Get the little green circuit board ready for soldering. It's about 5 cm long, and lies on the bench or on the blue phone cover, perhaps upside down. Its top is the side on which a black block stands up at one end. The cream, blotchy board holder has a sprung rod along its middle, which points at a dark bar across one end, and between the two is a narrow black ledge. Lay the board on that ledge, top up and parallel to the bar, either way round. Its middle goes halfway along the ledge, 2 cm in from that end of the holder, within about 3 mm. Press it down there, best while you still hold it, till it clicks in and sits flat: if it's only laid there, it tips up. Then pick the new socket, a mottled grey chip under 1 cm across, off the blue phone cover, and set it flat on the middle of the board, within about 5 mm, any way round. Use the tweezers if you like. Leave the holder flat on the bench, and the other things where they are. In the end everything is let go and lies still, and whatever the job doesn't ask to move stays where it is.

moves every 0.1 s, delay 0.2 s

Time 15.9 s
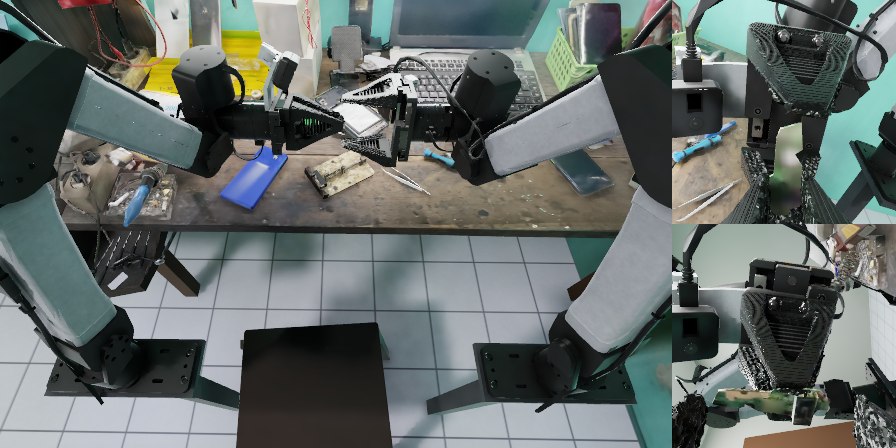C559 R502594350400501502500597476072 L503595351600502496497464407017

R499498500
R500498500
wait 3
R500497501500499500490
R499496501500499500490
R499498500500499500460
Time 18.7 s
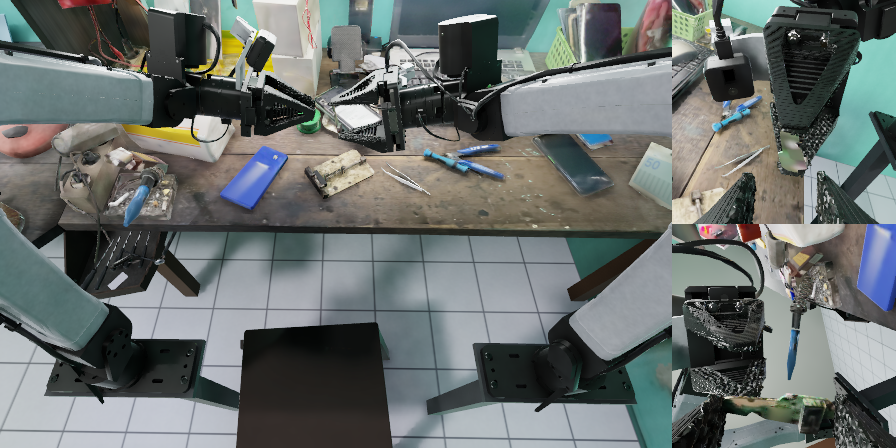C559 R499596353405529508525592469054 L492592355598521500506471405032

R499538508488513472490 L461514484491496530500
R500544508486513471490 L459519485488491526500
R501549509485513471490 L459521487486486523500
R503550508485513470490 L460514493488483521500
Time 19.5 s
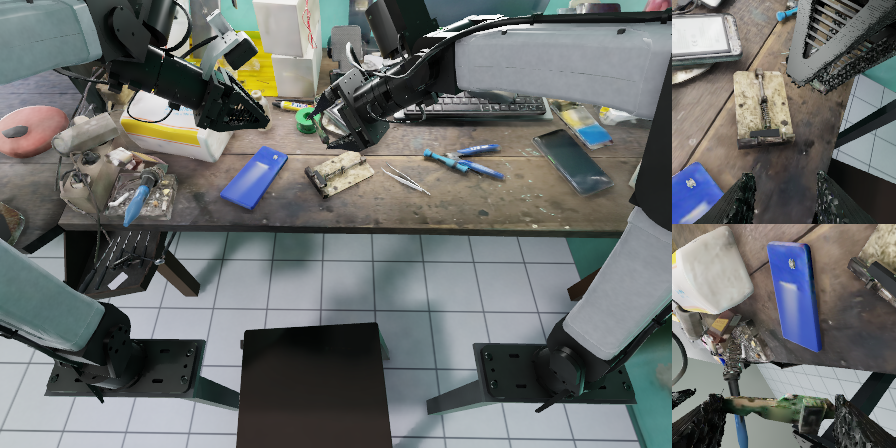C559 R492606357430570516555567450054 L472598357575564513537475411032

R509547503484516470490 L461511500489477518500
R511548501484517470490 L460508501490477518500
R513548499484516469490 L460506502491477518500
R516549497484516469490 L460504502492477518500
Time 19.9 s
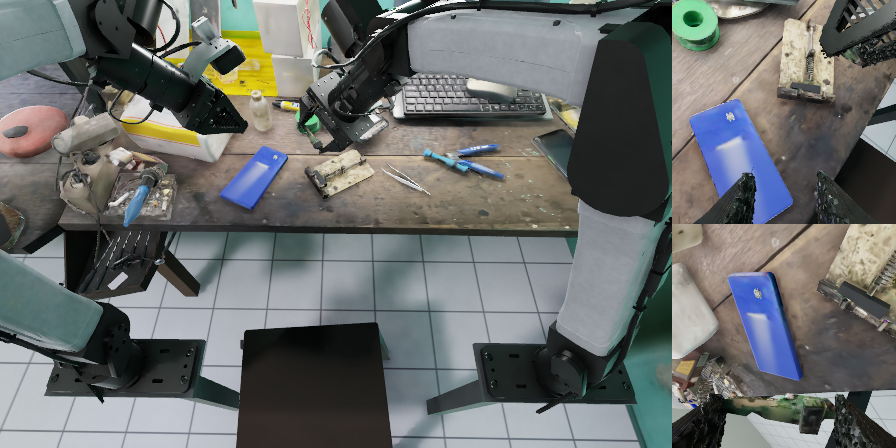C559 R489613360449584515563549440054 L461603358558579521558478422032

R518547496485516470490 L462503503493478517500
R521544493486515471490 L465502502493480516500
R523540491487514474490 L469501501494482513500
R523534490489511479490 L478500499495486509500
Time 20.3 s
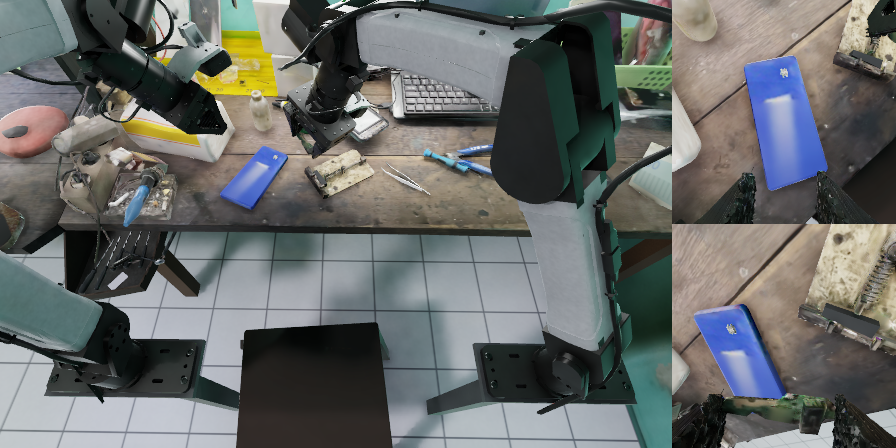C559 R486620362468594511565530430054 L451606360539588527575487436032

R523533490490510481490 L481503497494488508500
R521532491491509482490 L483502497494489507500
R518532493492508483490 L484502498495490506500
R517532492492508484490 L485503498495491505500
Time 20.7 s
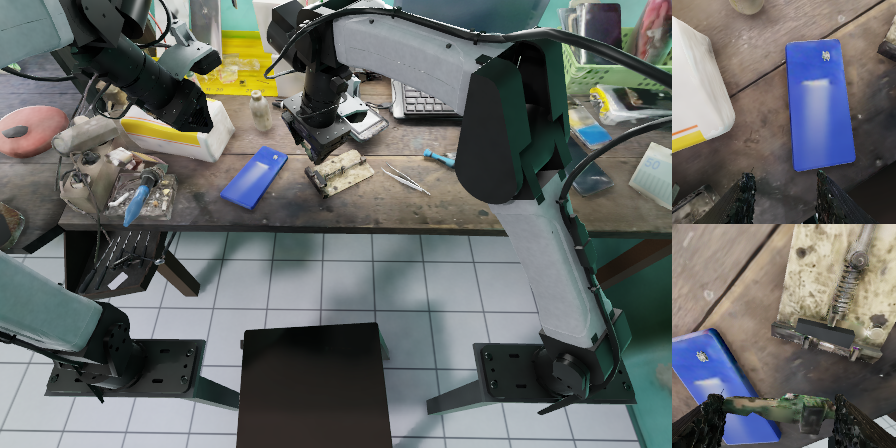C559 R488624362482598508563517424054 L444606362525592529584495445032

R518531491491508484490 L485504498494491505500
R518531492492508484490 L485504498494491505500
R518530492492507485490 L487505498494491505500
R518528491493506486490 L490506497494493504500
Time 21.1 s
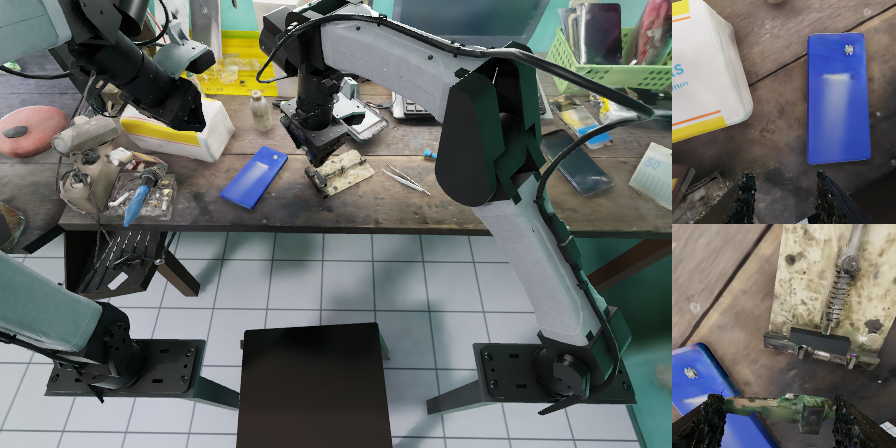C559 R487626362488599506562512423054 L442606362520593530586498450032

R518526490493506488490 L492507496494494503500
R517524491494505489490 L494506496494496501500
R516524492494505490490 L496505496494496501500
R516523493494505490490 L496505496494497501500
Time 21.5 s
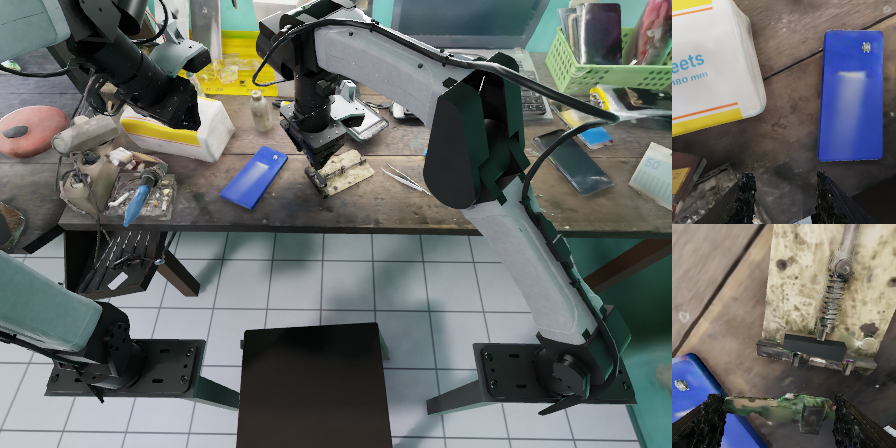C559 R488628362491600504561509421054 L440606363515594531588501453032

R514521494495504491490 L496505497495497500500
R510514496497503494490 L497505497496497500500
R505504499499502497490 L498503497497498500500
R502499500 L499501498
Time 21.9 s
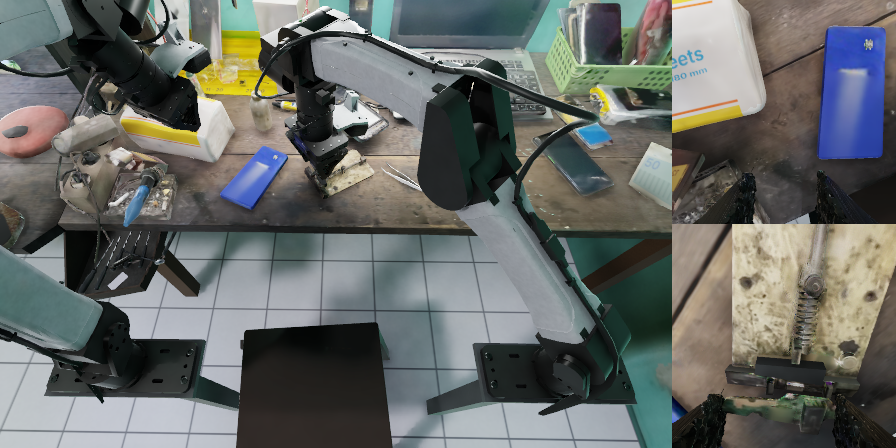C559 R491634360500600499559500419054 L439607362515595528589500455032

hold
hold
hold
R499499501
